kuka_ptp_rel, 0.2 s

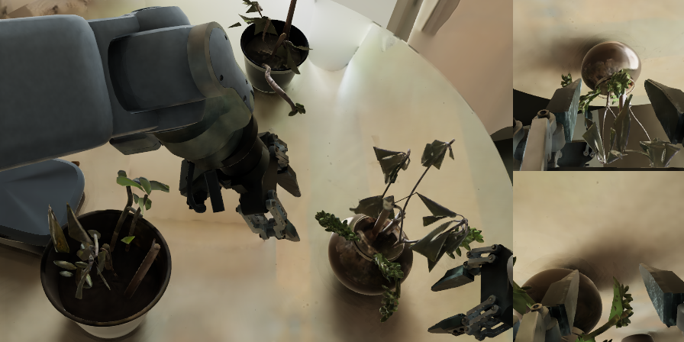R joints 52 19 -111 128 -120 33 17, 314 -138 65, 12 44 -89, -96 27 1, 55. L joints 130 40 -88 -114 126 -26 -39, 393 47 158, 3 -52 -85, 99 -11 10, 55. Camera -7 206 845, 55 -14 -82, -8 -99 12

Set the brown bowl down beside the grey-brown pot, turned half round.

R: PTP_REL {A1 3.08, A2 1.59, A3 -0.92, A4 -5.50, A5 -7.18, A6 -6.42, A7 12.54}
R: GRIP(54.3)
L: PTP_REL {A1 0.22, A2 -2.06, A3 -1.41, A4 -4.84, A5 -6.16, A6 -7.42, A7 7.29}
L: GRIP(54.7)
